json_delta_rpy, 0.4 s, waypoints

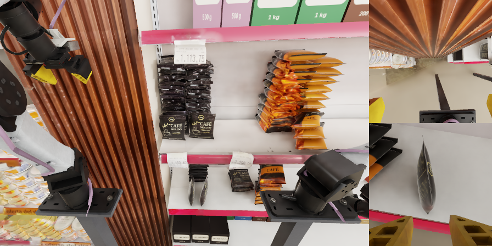R 195 -597 146, 76 9 -64, 18 -98 7, 34. L 187 355 686, 45 0 -90, 0 -100 0, 94. Camera -271 -15 801, 86 6 -50, 5 -100 -4

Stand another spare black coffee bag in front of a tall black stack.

{"right": {"position": {"x": 57.8, "y": 13.8, "z": -23.6}, "rotation": {"roll": 4.4, "pitch": -1.7, "yaw": 6.1}, "grip": 0.37}}
